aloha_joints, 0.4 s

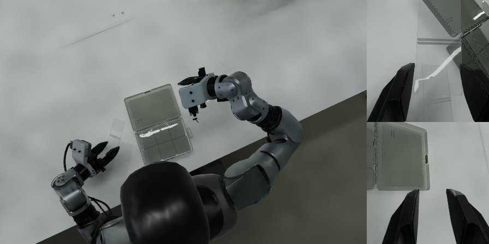R joints -30 -57 1 -38 6 41 69, 270 -115 174, 39 59 -71, 91 -13 39, 26. L joints -5 32 20 -24 -8 65 -74, 214 153 62, 37 -75 -55, -61 -64 47, 46. Camera 117 -45 864, 10 -5 -99, -39 -92 1
[-0.096, 0.563, 0.358, -0.427, -0.148, 1.134, -1.292, 0.56, -0.527, -1.003, 0.015, -0.664, 0.107, 0.708, 1.197, 0.32]

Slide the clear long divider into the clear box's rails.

[-0.198, 0.557, 0.315, -0.357, -0.303, 1.207, -1.271, 0.43, -0.763, -0.994, 0.318, -0.624, -0.026, 0.530, 1.223, 0.32]
